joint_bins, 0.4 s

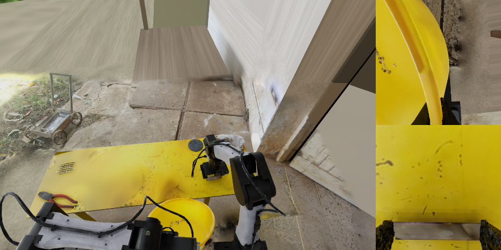R joints 14 108 68 -49 2 4, 322 -161 21, 1 -4 -100, 16 -99 4, 77. L joints -96 66 57 -73 -4 1, -10 30 149, 5 -16 -99, -99 12 -7, 8. Camera -101 -18 868, 67 -2 -74, -3 -100 0

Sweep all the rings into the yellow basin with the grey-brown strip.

128 128 127 129 128 127 101 125 135 148 105 105 123 0
